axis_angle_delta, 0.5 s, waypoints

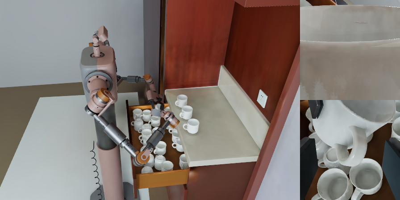R 387 -83 304, 0 82 -58, 96 -15 -22, 43. L 394 6 266, 3 -97 -26, -79 -18 58, 77. Camera 111 -1554 1440, 12 82 -56, 99 -14 0

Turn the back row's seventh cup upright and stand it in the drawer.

right position: 0.0 -0.2 -0.4; rotation: -0.21 0.86 -0.47 2.6; gripper: 4.2
left position: 0.0 0.3 -0.3; rotation: -0.02 -0.96 -0.28 20.5; gripper: 4.6
